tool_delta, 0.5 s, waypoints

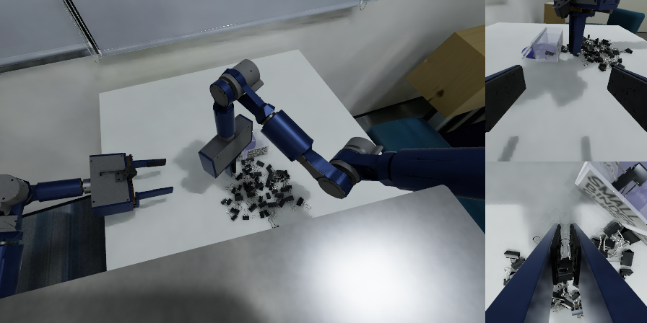R -38 615 345, 1 100 0, 62 0 78, 8. L -219 570 303, 87 35 34, 36 0 -93, 86. Base. Head -14 58. Camera 655, 0 85 52, 100 0 0

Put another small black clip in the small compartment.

R500500460500501500493 L500499500501499500500 E501498
